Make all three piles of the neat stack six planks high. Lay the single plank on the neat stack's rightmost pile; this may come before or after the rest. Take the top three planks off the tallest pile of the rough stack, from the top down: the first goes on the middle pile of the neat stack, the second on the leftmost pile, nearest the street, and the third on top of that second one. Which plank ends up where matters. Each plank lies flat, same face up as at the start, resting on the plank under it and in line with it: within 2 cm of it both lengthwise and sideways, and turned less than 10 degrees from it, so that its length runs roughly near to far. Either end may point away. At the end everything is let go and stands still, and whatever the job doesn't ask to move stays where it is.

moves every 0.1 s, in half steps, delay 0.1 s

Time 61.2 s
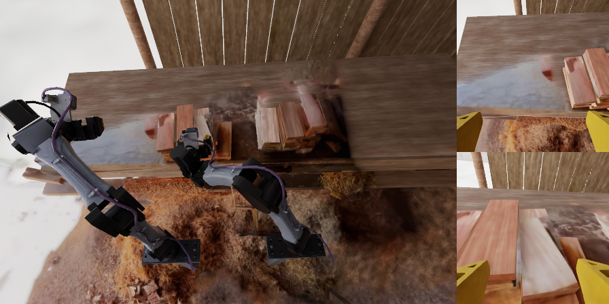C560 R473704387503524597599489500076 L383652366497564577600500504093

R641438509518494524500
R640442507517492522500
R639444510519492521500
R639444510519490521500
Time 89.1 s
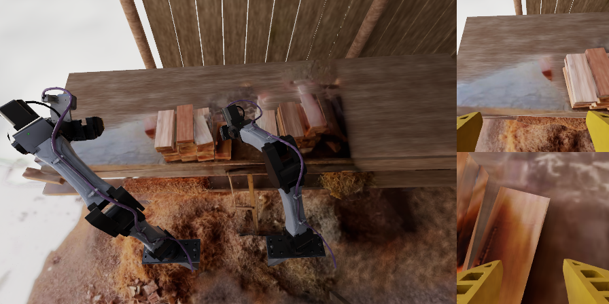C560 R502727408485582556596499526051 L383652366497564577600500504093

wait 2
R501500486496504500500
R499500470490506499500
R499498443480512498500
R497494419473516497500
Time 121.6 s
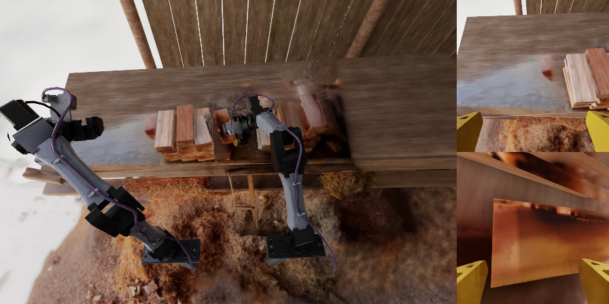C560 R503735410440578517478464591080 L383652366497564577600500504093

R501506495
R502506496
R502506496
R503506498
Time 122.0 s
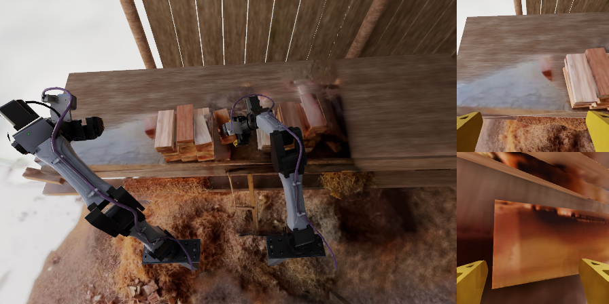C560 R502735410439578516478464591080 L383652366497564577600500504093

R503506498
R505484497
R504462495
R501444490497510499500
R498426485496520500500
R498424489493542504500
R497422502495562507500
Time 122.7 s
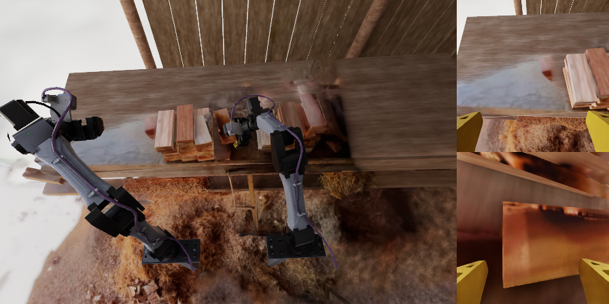C560 R504736405441579514485472595080 L383652366497564577600500504093

R490420519500576512500
R487418537506584515500
R487416549509590516500
R489414553512592516500
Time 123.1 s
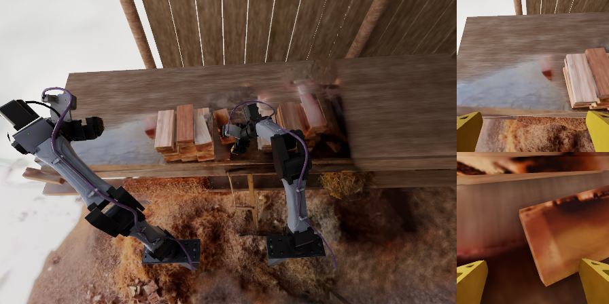C560 R503736400447581523518484597080 L383652366497564577600500504093

R491416553512596516500
R491416553511596519500
R493416552511598519500
R495414551513598518500
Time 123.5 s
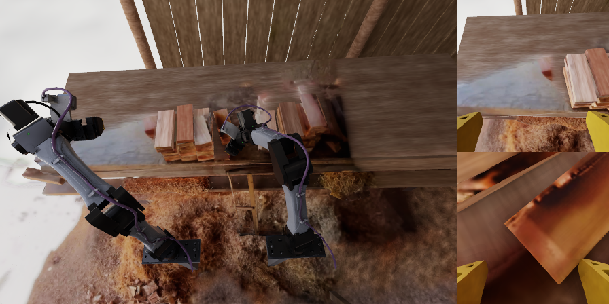C560 R501736400458583537556491582080 L383652366497564577600500504093

R497414548513598518500
R497412548513598518500
R501412546515588519500
R501412546516582516500
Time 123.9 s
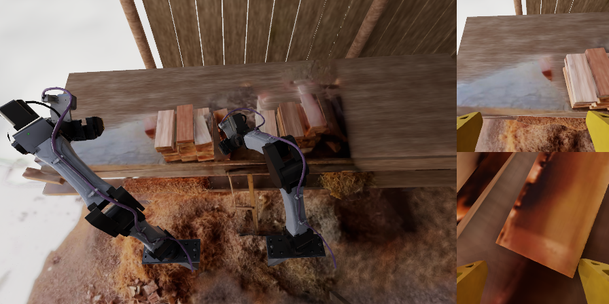C560 R500737399473585545584498554080 L383652366497564577600500504093

R504410546518568515500
R501410546519556512500
R500416544521540509500
R501420541522526506500
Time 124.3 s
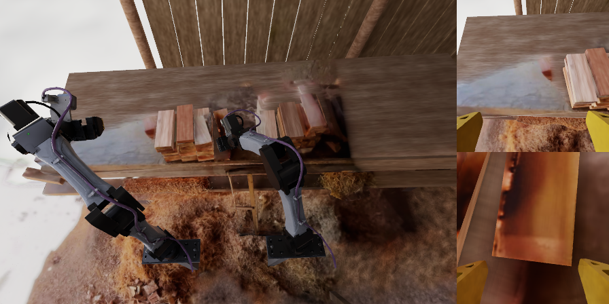C560 R500735400483585549595501531080 L383652366497564577600500504093

R498424540522518506500
R495424540524514505500
R495424540524512505500
R495424540523510503500
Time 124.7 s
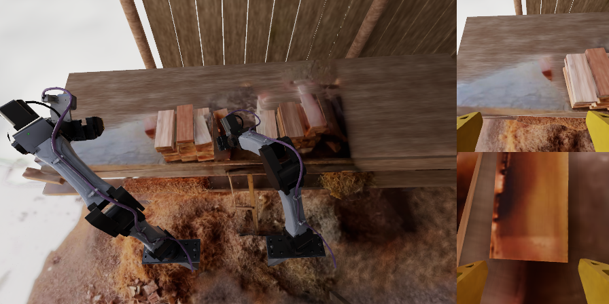C560 R501735400485585550596501527080 L383652366497564577600500504093

R493428536523508503500
R494438526518504503500
R497456515513502502500
R497476511508502502500
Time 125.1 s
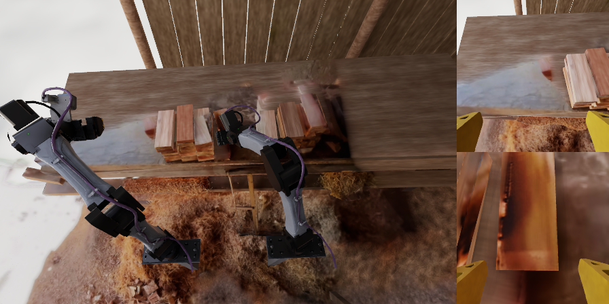C560 R500727404486581557597500524080 L383652366497564577600500504093

R497494506
R497502502
R497504502
R497504502
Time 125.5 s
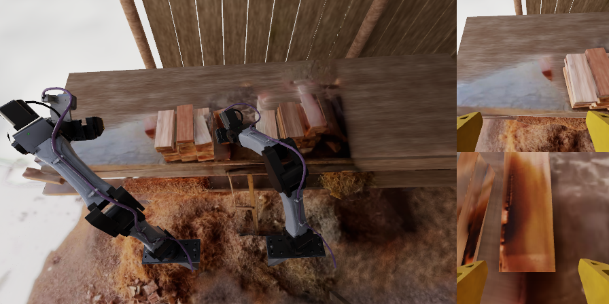C560 R500725405486580559597500523080 L383652366497564577600500504093

R498504501
R500506500
R499506498
R501508497
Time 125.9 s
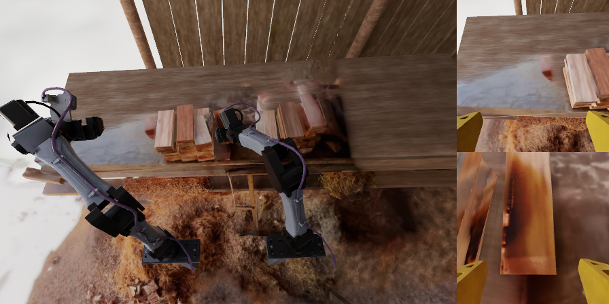C560 R500725405486579560597500523080 L383652366497564577600500504093

R501508497
R501508497
R501508497
R501508497
R501508497
R501508497
R501508497
R496516498
R495524499
R490536499
R488550500
R489568502495502499500
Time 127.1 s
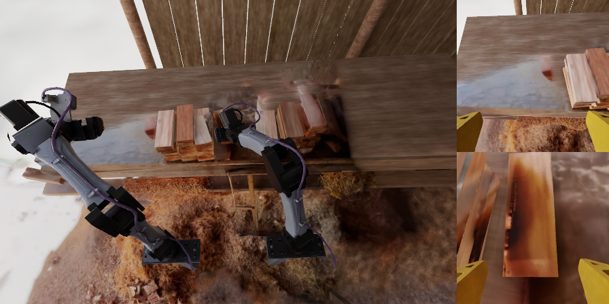C560 R498725406485578561597501524080 L383652366497564577600500504093

R495580503494502497500
R499578505494502497500
R501568509
R502552515496500498500
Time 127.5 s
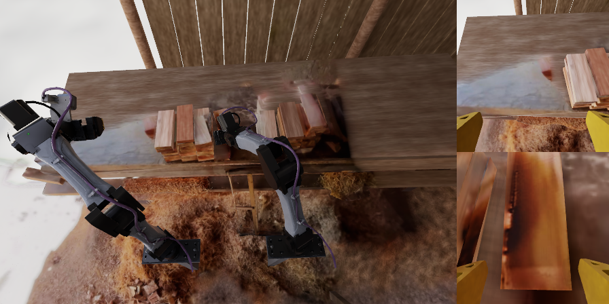C560 R497733407485579560597501523080 L383652366497564577600500504093

R503540521
R505528529499496498500
R500516537
R501510534500494500500
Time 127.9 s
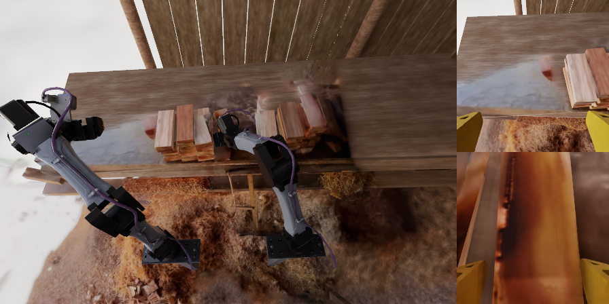C560 R497737408486579559597500523080 L383652366497564577600500504093

R504510530499494498500
R504516519496494498500
R502520508496494498500
R504524502494494497500
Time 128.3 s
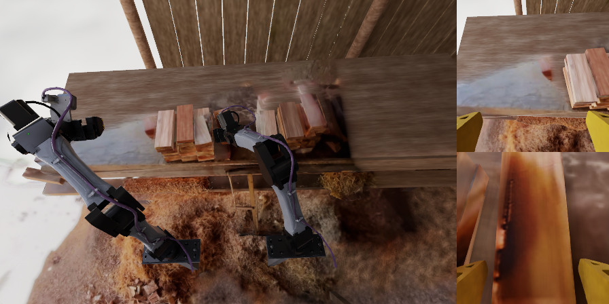C560 R496735412485578561597500523080 L383652366497564577600500504093

R505526501494494497500
R505526501494494497500
R504526500494494497500
R504522500494494497500
R503512501
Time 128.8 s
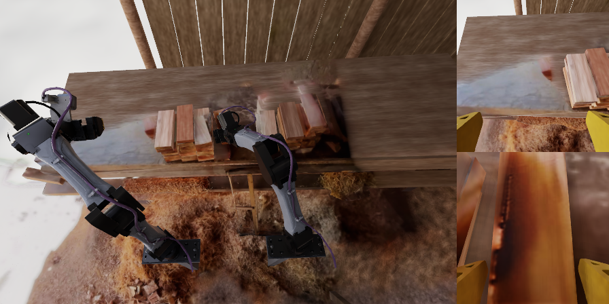C560 R497738412485579560597500525080 L383652366497564577600500504093

hold
hold
R501502497
R502504496
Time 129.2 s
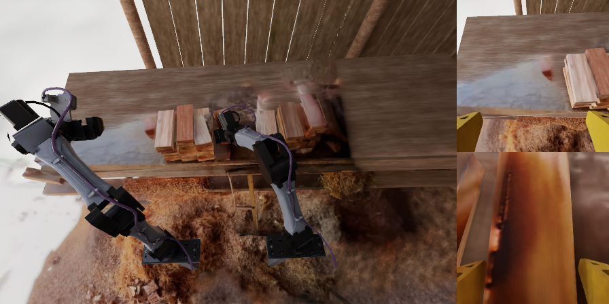C560 R497738413484579559596500527080 L383652366497564577600500504093

hold
hold
hold
R500500500500502500475
